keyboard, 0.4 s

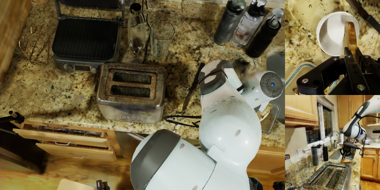R 315 919 418, -7 94 35, -18 -35 92, 10. Camera 1056, 0 91 41, 100 0 0

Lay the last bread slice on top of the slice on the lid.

> f1 x10
